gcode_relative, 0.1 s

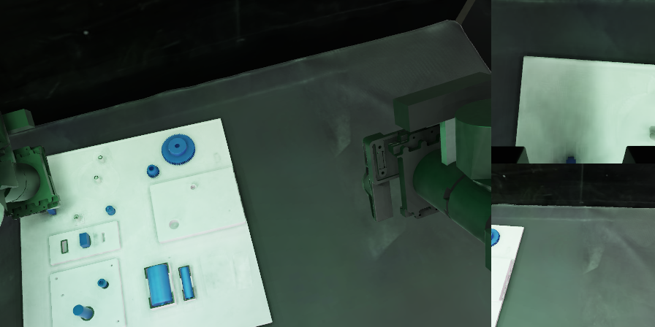R 340 -244 236, 76 1 -65, 1 -100 0, 73. L 539 244 35, 40 -1 -91, -1 -100 1, 23. Camera 182 -7 757, 41 -11 -91, -31 -95 -2

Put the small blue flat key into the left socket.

T2 G91 G1 X0.0 Y-0.6 Z-0.1 A0.0 B0.0 C0.0 S23.1
